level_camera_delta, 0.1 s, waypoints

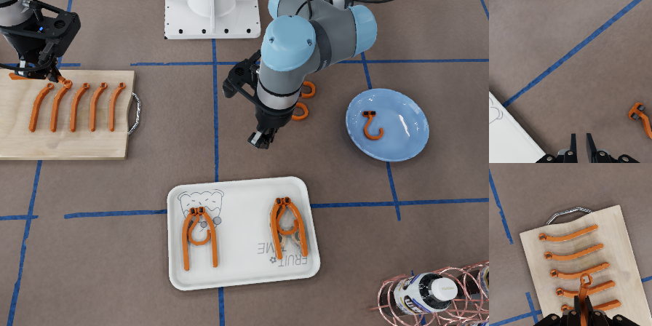R -365 687 510, 0 100 0, -27 0 -96, 10. L 92 749 402, 1 100 0, 58 0 81, 17. Camera 814, 5 91 42, 100 -6 0

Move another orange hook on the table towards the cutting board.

R501500500500500500490 L560510590500478500499
